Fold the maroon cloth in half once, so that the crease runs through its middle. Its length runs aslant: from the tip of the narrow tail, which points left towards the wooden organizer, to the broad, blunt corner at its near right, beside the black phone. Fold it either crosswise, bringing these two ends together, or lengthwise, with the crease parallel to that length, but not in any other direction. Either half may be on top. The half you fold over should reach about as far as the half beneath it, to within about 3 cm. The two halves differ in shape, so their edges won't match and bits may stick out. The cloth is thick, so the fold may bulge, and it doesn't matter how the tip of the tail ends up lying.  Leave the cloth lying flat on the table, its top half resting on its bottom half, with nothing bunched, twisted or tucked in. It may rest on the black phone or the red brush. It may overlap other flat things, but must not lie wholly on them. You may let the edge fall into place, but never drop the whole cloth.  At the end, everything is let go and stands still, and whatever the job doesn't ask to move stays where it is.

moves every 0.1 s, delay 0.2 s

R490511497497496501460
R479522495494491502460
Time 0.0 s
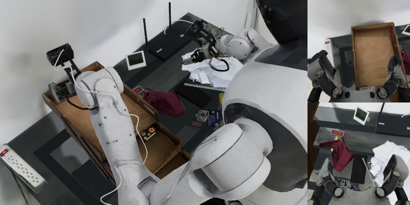C550 R531730500433560544556503583121e632722432 L429694432450561561578502563121e490704337

R483520497495493501460
R484519498495493501460
R479523495494491502463
R482524498495492501477
R482524497494491501492
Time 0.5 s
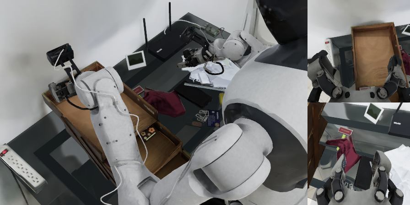C550 R523739497426561528544512589055e629722435 L429694432450561561578502563121e490704337

R480527497493490502500
R484523499494492501500
R486524498494492501500
R483527497493489502500
R488523499495492501500
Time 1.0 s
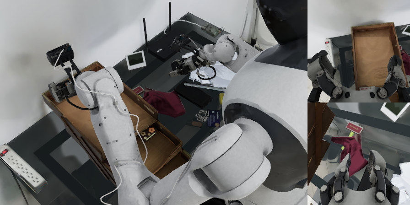C550 R514751495421561509528524593040e623722441 L429694432450561561578502563121e490704337

R490520501495494501500
R489520499495492501500
R491520500495493500500
R493513501496495501500
R494511501497496501500
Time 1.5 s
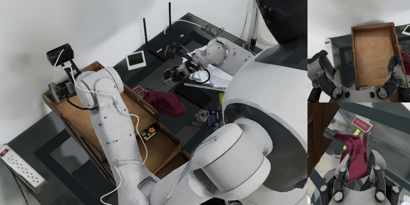C550 R508763493420559490513534593040e616720448 L429694432450561561578502563121e490704337

R496510501498497501500
R496508500498497501500
R497507499498497500500
R496506500498497500500
R496506500498497501500
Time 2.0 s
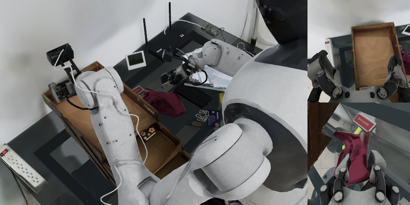C550 R505769493420557481506538592040e612718452 L429694432450561561578502563121e490704337

R496506500498498501500
R497504500
R498501500e502497507
Re503497507
R501501501
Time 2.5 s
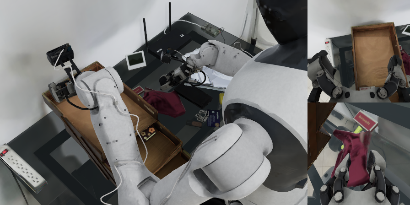C550 R504771493420556477502541591040e609717455 L429694432450561561578502563121e490704337

hold
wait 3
R501503501
R502506502
R502505501
R502504501
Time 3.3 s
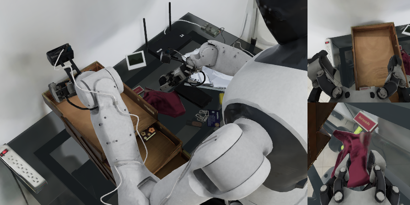C550 R504772493420555477502541591040e609716456 L429694432450561561578502563121e490704337

R502505502
R502505502e504497506
R501505501e505497507
R501507500
R501506499
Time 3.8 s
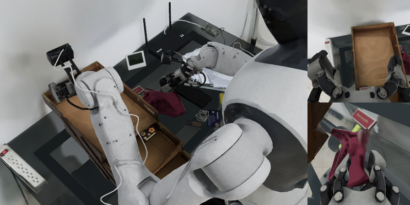C550 R505774494420555477502541591040e609716457 L429694432450561561578502563121e490704337

R501506500
R500507500
R500506499
R500500500
R500500500
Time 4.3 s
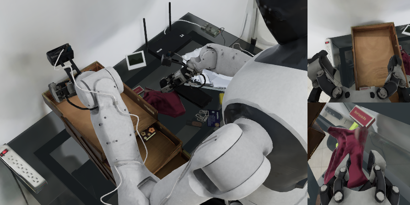C550 R505777494420555477502541591040e609715459 L429694432450561561578502563121e490704337

hold
hold
R500501499500500501460
R500502499500500501460
R501502499500500500473
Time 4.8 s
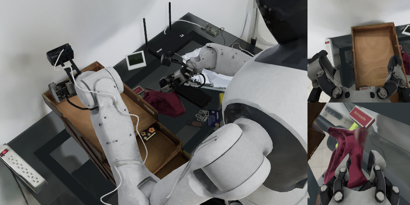C550 R504777494420555477502541591033e609715459 L429694432450561561578502563121e490704337

R500501499500500500491
R500501499500500500491
R500501499500500500491
hold
hold
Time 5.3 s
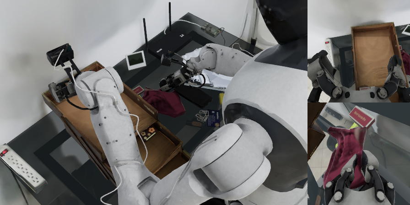C550 R504777494420555477502541591009e609715458 L429694432450561561578502563121e490704337

R501497499506500499507
R501493499511500499500
R501489497516500501500
R500487496519499502500
R500488493519498501500
R500488493519499501500
R500488492520499502500
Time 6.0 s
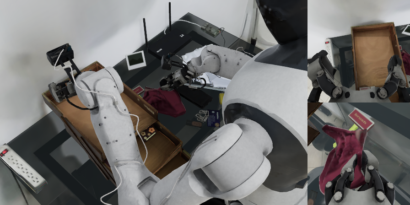C550 R505773493420560494502513599009e618718454 L429694432450561561578502563121e490704337

R501489490519499502500
R501490489519499502500
R501491489519498501500
R501492488519498501500
R501492489519499502500
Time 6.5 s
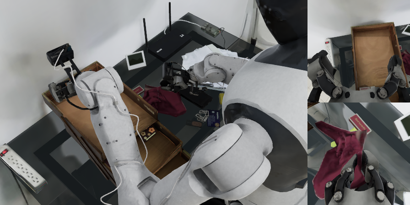C550 R505768490419557513501480598009e626719450 L429694432450561561578502563121e490704337

R501494487519498502500
R501496487519498501500
R501497487519499501500
R500497487519499502500
R501499487519498501500
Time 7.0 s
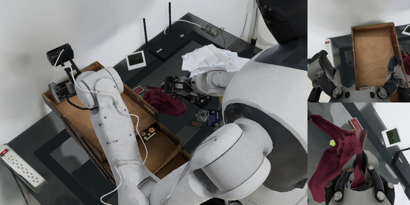C550 R505765486418548531501446584009e631719446 L429694432450561561578502563121e490704337

R501500487518498499500
R501501488518499499500
R501501489519499499500
R501503489519498499500
R501503490518498499500
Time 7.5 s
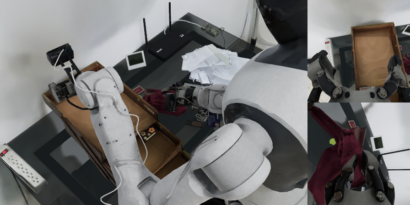C550 R505764481417533544500420559009e632719444 L429694432450561561578502563121e490704337

R501503495510499499500
R500502496510499500500
R500500497515499500500
R500503495512499499500
R500502496513499500500
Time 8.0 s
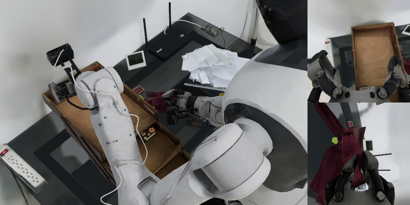C550 R506764477416521550497406535009e631720442 L429694432450561561578502563121e490704337

R500501497518499500500
R500502498511499499500
hold
R499499503
R499499503
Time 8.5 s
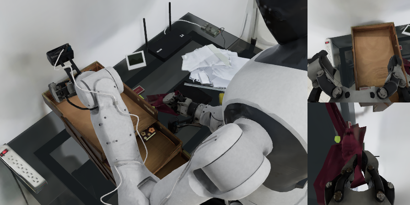C550 R507766474415511551496401514009e629721441 L429694432450561561578502563121e490704337

R499499502
R500499501
R500499501
hold
hold
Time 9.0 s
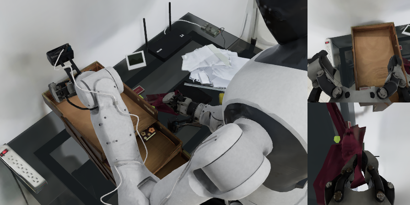C550 R506765475415511551496401514009e629721442 L429694432450561561578502563121e490704337

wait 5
R500499499500500500521
R500499498500500500521
R503499493499500500514
R507499488498500499500
R513499481495500499500
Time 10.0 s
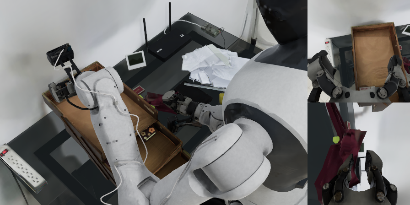C550 R506764474415511551496401514029e630720441 L429694432450561561578502563121e490704337

R518498478493501499500
R522493478488501499511
R524487480484501498511e530489504
R523472487483502498536e532486509
R519460490482501499531
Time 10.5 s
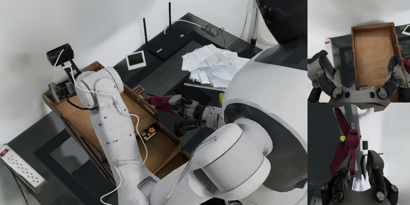C550 R514762466416520550495404528036e638719440 L429694432450561561578502563121e490704337

R510471495490500500519
R504489499
R502502499
R501502499
hold
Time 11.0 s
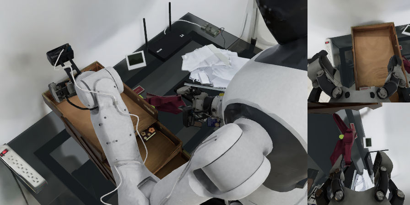C550 R520751463417530547493411545069e647714443 L429694432450561561578502563121e490704337

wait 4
R495501503491501500500
R489501507483501499500
R484495511481501500500
R483494512481501500500
R483495511482501500500
R483494512482501500500
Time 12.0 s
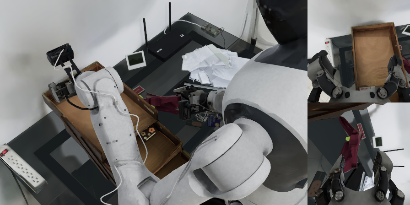C550 R516754464419543539491425566069e645715444 L429694432450561561578502563121e490704337

R484495512481501499500
R484496514481501499500
R484496514482501499500
R485497514482502499500
R484496514482502499500
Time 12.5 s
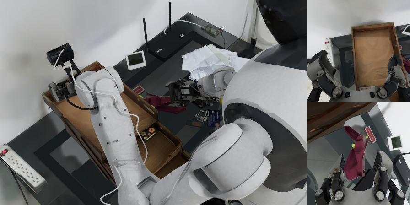C550 R509754467420557520489454588069e637717446 L429694432450561561578502563121e490704337

R484497514481501499500
R484496514481501499500
R484497514482502499500
R484497513482502499500
R484498513481501499500
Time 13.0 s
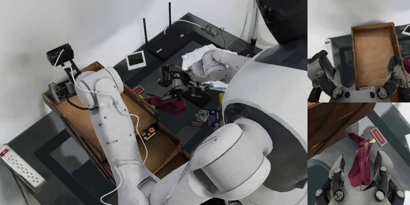C550 R502755471422563499489488599069e625719449 L429694432450561561578502563121e490704337

R484497514481501499500
R484497514481502498500
R484497513481502498500
R484497512481501499500
R485498512482501499500
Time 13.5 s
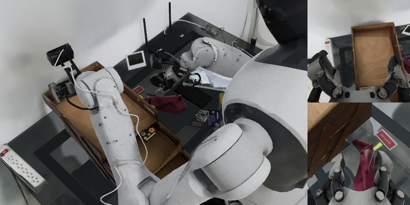C550 R495755475424562477491524597069e611718453 L429694432450561561578502563121e490704337

R487498511485501499500
R489497509488501499500
R493497506494501499500
R494497505495501500500
R494498504492501500500
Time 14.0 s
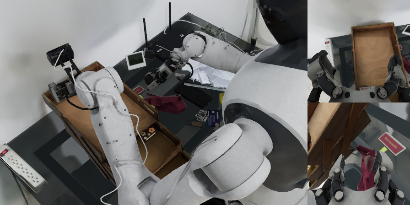C550 R489755479426555462493549587069e599713458 L429694432450561561578502563121e490704337

R493498506491501499500
R492497506492500500500
R493497506493500500500
R496498504496501500500
R498497503
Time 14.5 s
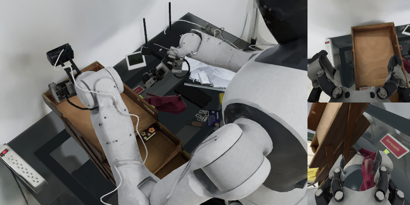C550 R487755480426550455493561579069e593710461 L429694432450561561578502563121e490704337

R498497501
R498498501
R499498501
R499498501
R499498501
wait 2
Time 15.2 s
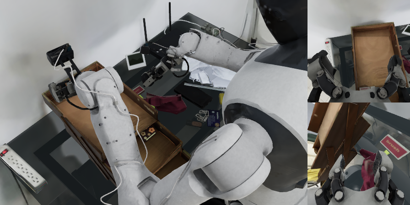C550 R486754481426549455494562578069e591708461 L429694432450561561578502563121e490704337

R496512503
R491525505501500500500
R494529498
R498525493
R501517490
R502509489
R502502489
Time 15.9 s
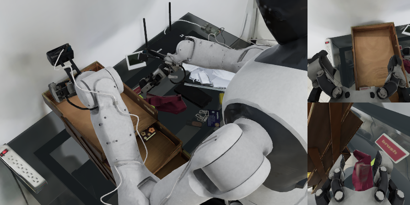C550 R484765481425549455494562578069e586706462 L429694432450561561578502563121e490704337

R502500490
R502494493
R502488496
R502485496e513505501
R503485494e514506500
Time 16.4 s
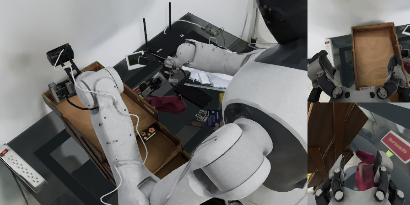C550 R484764477426549455494562578069e589709459 L429694432450561561578502563121e490704337

R504494495
R502500497
R502502499
R502501500
R501502500
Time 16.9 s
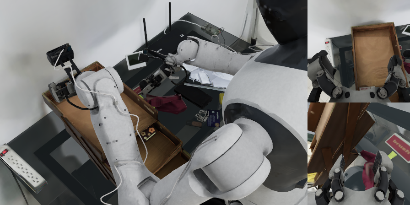C550 R484759475425549455494562578069e593711459 L429694432450561561578502563121e490704337

R501502500
hold
hold
hold
hold
